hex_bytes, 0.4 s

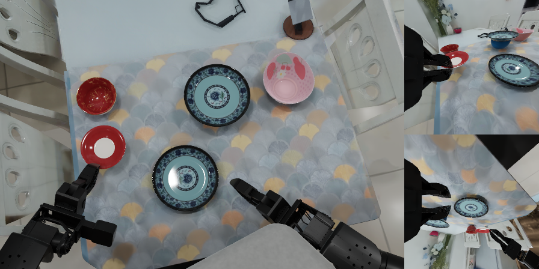R 90 1020 125, -59 64 49, -51 -77 39, 23. L -273 1019 170, 21 69 70, -25 73 -64, 3. Camera 1091, 0 97 25, 100 0 0

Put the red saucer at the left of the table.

A487A086472B7FC7FFBD682194F93A80F7F47EDCA3
